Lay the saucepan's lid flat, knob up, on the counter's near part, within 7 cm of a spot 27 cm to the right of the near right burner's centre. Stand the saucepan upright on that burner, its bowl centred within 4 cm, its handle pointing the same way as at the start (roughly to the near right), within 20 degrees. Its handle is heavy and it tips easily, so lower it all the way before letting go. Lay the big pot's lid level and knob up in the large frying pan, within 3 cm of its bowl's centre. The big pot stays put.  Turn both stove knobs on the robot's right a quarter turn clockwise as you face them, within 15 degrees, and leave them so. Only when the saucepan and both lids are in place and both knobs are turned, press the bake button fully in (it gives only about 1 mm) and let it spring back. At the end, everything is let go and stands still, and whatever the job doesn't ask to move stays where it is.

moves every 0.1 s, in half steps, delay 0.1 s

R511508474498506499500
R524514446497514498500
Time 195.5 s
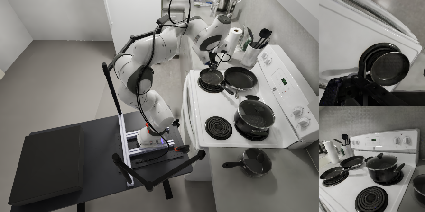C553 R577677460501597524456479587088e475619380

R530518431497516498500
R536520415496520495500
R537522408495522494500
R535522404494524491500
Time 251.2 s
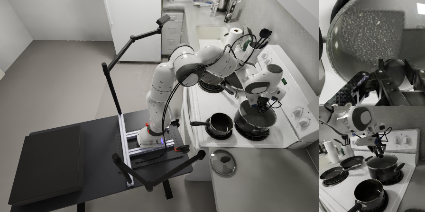C553 R662718404525597501499500600036e532621396

R504470501
R503438507
R501406513
R501410513
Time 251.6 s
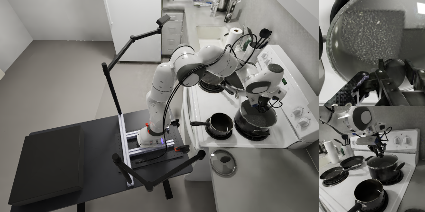C553 R663716405525597501499500600036e533621396

R496426509
R486450502
R480464498
R478468496
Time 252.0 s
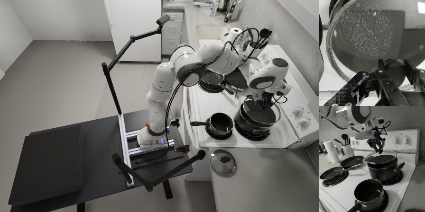C553 R666710406526597501498499600036e533621396

R478468496
R480468498
R482474497
R488482496
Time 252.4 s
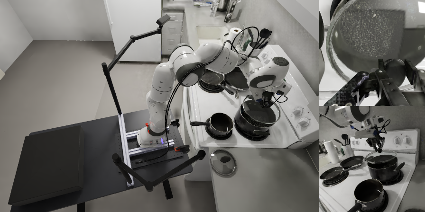C553 R664707406525597501498499600036e532620396

R492496497
R494506498
R496512499
R499510502
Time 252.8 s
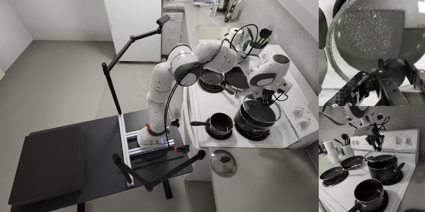C553 R663705406525597501499499600036e530620395

R502506501
R504500501
R507498500
R506498499
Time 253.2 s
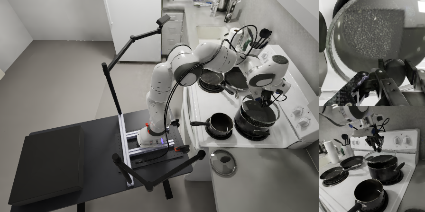C553 R662706406525597500499500600036e530620395

R506500499
hold
hold
hold
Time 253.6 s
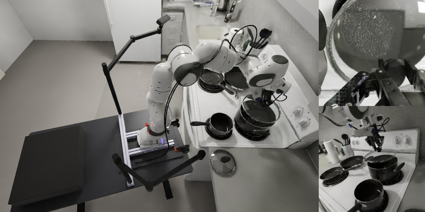C553 R663706406525597500499500600036e530620396

hold
R503500530500494500490
R505498558500490500490
R507498569498488499490
R509496583498486499490
R515496589500486500490
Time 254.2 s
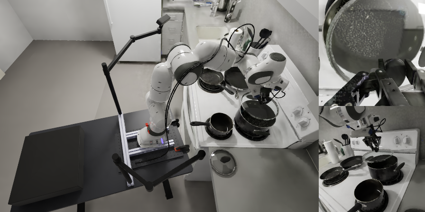C553 R662706413526597501495500600036e530620397

R518496594500486500490
R523496568500490500490
R524498569500490500490
R526500573499490502490
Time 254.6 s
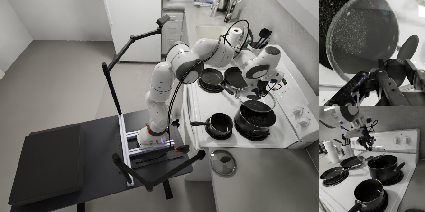C553 R662705426527596504488500599036e530620399

R529500587499486502490
R526502570499490502490
R523502574499490502490
R524502576498488503490
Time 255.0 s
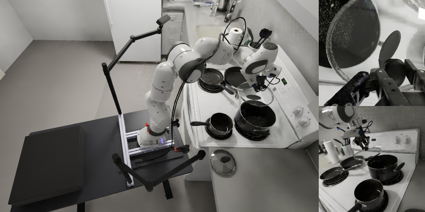C553 R663704437528596505482500598036e532621402

R523500588498486503490
R520500568499490504490
R522502572499490504490
R521502577499488504490
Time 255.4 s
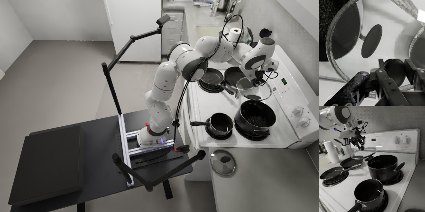C553 R664704447528596507476500597036e535623404

R522500590498486503490
R519502570498490503490
R521502574498488506490
R521502577498488506490
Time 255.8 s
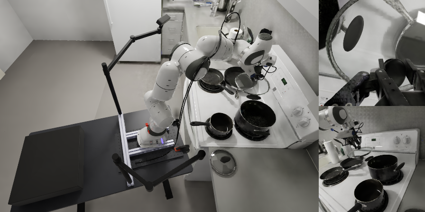C553 R665704459528596508470500595036e538625408

R523502588499486504490
R521502570498488503490
R521508574498488503490
R520510578496486505490
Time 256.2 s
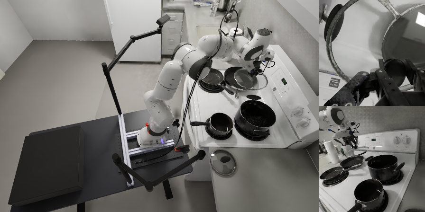C553 R666703471528596510465501594036e541628412

R522510590499486504490
R520508571499488504490
R522520572499488504490
R521530574499488504490
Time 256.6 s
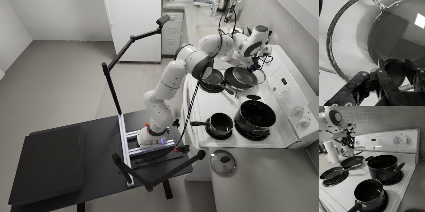C553 R667703482527596511459501591036e545632416

R522538582499486504490
R521554584499488504490
R520568581496488505490
R521578574496490505490
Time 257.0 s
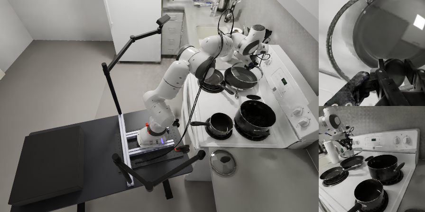C553 R668708493527596513455501589036e549638421

R520588561499494504490
R521592550
R521592540
R521588530
